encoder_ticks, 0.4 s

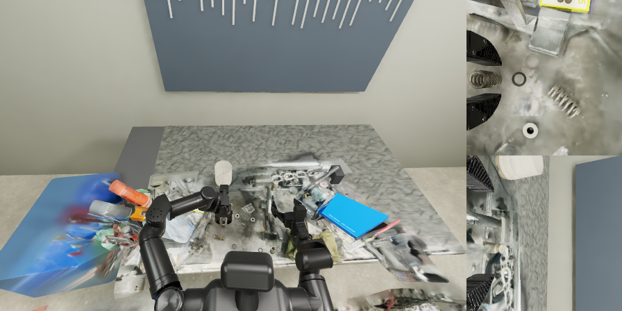R joints 1 -7 -12 -158 -21 78 0, 481 -234 226, 96 12 -27, 12 -99 -1, 105. L joints 88 149 77 -88 168 31 73, 446 80 42, 1 1 -100, -1 -100 -1, 40. Camera -96 62 1199, 67 -3 -74, -1 -100 3
2054,1966,1910,247,1812,2937,2048,105,3054,3746,2927,1050,3960,2406,2883,40

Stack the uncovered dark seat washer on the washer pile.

2054,1966,1910,247,1812,2937,2048,105,3057,3775,2926,1123,3956,2448,2868,41
